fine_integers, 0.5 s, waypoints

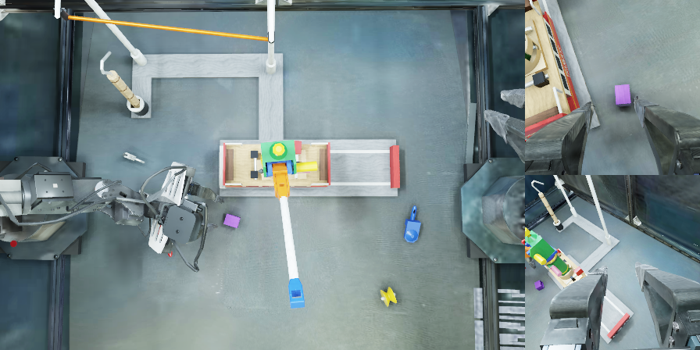R 124 -278 349, 55 71 -45, 73 -67 -15, 27. L -9 106 82, -13 -72 -68, -95 29 -13, 38. Camera -3 4 857, 8 2 -100, 1 -100 -2
12400,-27766,34872,-21411,-8274,-12080,2656,-852,10618,8212,14003,-20148,7547,3844

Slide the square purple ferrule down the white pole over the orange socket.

12473,-27615,35231,-21346,-8307,-12188,2638,-1458,11117,4148,14559,-19581,6024,3944
